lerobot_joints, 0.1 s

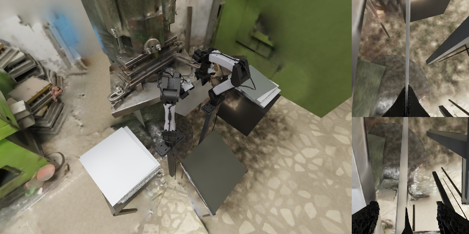R joints -5 60 50 -77 -2 99, 152 -235 454, 5 3 -100, -97 25 -4, 63. L joints -52 107 59 -17 26 48, 190 -129 356, -11 -57 -82, -97 26 -5, 1. Camera -339 515 1358, 38 -38 -85, -71 -71 0
{"right_j1.pos": -4.6, "right_j2.pos": 59.8, "right_j3.pos": 49.9, "right_j4.pos": -77.0, "right_j5.pos": -1.6, "right_j6.pos": 99.5, "right_grip.pos": 67, "left_j1.pos": -51.6, "left_j2.pos": 106.8, "left_j3.pos": 58.7, "left_j4.pos": -16.6, "left_j5.pos": 25.6, "left_j6.pos": 48.3, "left_grip.pos": 1}

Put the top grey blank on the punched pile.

{"right_j1.pos": -3.7, "right_j2.pos": 61.5, "right_j3.pos": 43.3, "right_j4.pos": -67.8, "right_j5.pos": -3.8, "right_j6.pos": 101.0, "right_grip.pos": 25, "left_j1.pos": -51.5, "left_j2.pos": 106.9, "left_j3.pos": 58.3, "left_j4.pos": -16.6, "left_j5.pos": 25.6, "left_j6.pos": 48.4, "left_grip.pos": 0}
